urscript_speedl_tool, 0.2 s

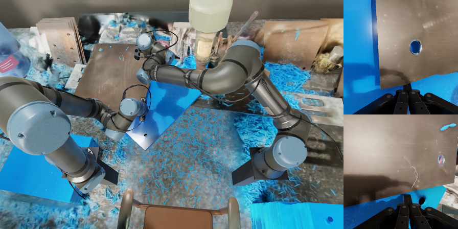R -130 963 871, 4 90 42, 9 -43 90, 1. L -170 971 519, 4 90 44, 9 -44 89, 1. Camera 1005, -2 89 45, 100 2 0

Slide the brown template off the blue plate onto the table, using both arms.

speedl(in_tool([0.017, 0.001, 0.002, 0.01, 0.01, -0.01]), a=5) # right
rq_move(255) # right
speedl(in_tool([0.006, 0.007, 0.005, 0.00, 0.03, -0.04]), a=5) # left
rq_move(255) # left
